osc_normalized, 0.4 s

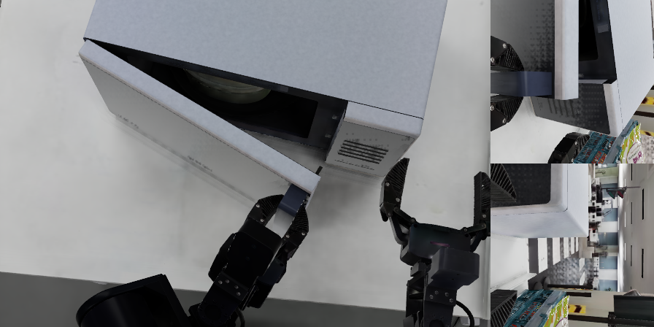R 421 -223 204, 99 -10 -10, -10 -100 -1, 99. L 326 -7 203, 73 -38 -57, -46 -89 1, 26. Camera 141 35 1174, 25 2 -97, 9 -100 0

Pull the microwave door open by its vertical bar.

[0.000, 0.000, 0.000, 0.000, 0.000, 0.000, -1.00, -0.294, 0.227, 0.000, 0.005, -0.003, -0.266, 0.82]
